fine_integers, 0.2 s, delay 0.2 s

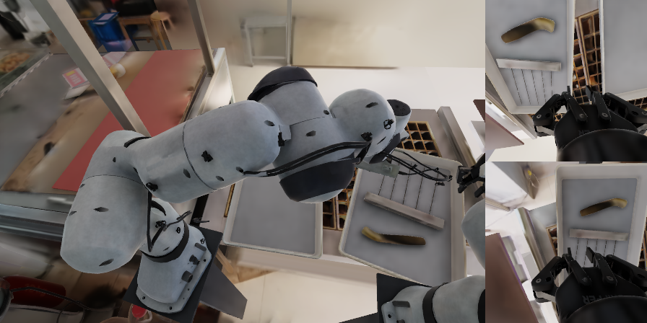R 459 -533 220, -16 2 -99, 14 99 -1, 42. L 499 -207 219, 15 -2 -99, 14 99 0, 43. Camera -118 -8 1012, 55 28 -79, 29 -95 -13
45901,-53322,21976,-2160,-29728,-59,4198,49902,-20701,21875,2161,29847,-124,4262

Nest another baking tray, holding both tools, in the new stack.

45631,-54299,22123,-2257,-29621,-151,4178,50499,-21700,22036,2306,29829,-138,4210
